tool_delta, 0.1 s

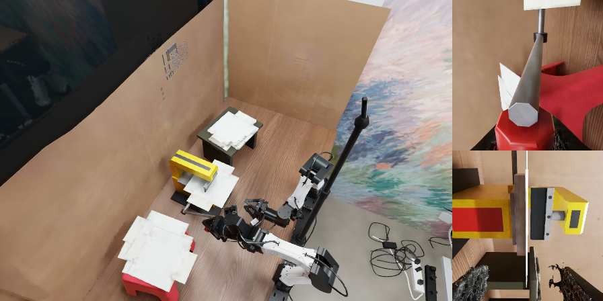R 99 1186 602, -89 0 45, 0 -100 0, 54. L -77 1115 471, -79 45 40, 41 89 -19, 29. Camera 1367, 0 79 61, 100 0 0

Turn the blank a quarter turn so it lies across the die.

R500500500500500500499 L499556499498499500499
